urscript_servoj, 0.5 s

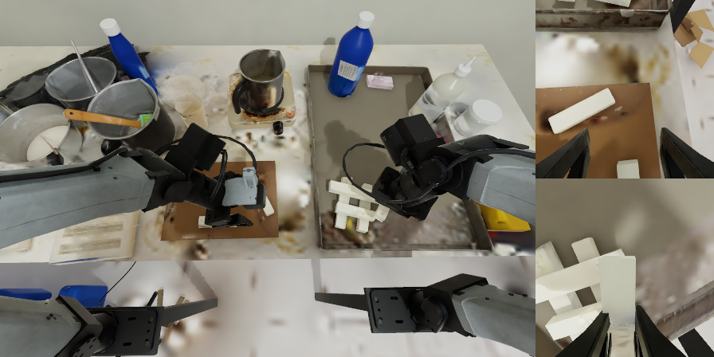R joints 16 77 40 -48 10 51, 216 -289 93, 14 -15 -98, -61 -79 4, 21. L joints -35 99 49 -19 32 49, 217 27 87, -8 -62 -78, -100 8 4, 58. Camera 53 -4 599, 42 -3 -91, -6 -100 0
servoj([0.2848, 1.3353, 0.6973, -0.8318, 0.1803, 0.8885]) # right
rq_move(201) # right
servoj([-0.6163, 1.7276, 0.8610, -0.3240, 0.5646, 0.8633]) # left
rq_move(104) # left

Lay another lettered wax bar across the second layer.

servoj([0.3276, 1.3840, 0.6702, -0.7090, 0.1189, 0.6119]) # right
rq_move(255) # right
servoj([-0.2613, 1.5437, 0.6361, -0.4289, 0.6553, 1.1897]) # left
